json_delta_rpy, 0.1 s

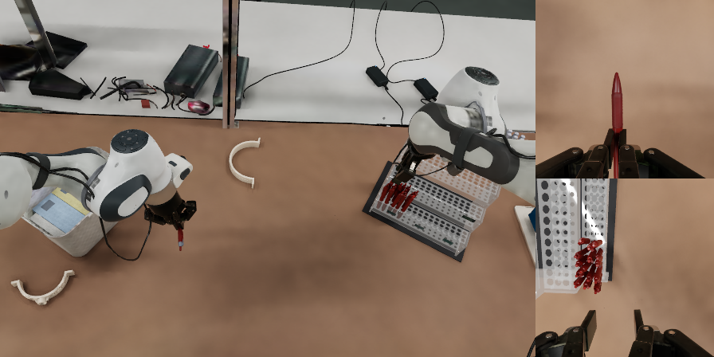R 604 -450 243, 0 12 -99, -89 45 6, 44. L 508 124 128, 2 -19 -98, 10 -98 19, 8. Camera -10 -6 1097, 57 -9 -82, -3 -100 9

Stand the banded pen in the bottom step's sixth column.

{"right": {"position": {"x": -2.6, "y": 9.6, "z": 2.7}, "rotation": {"roll": 1.1, "pitch": -0.3, "yaw": 0.8}}, "left": {"position": {"x": -0.3, "y": -2.9, "z": 3.2}, "rotation": {"roll": -0.8, "pitch": 0.6, "yaw": 2.1}, "grip": 0.00}}
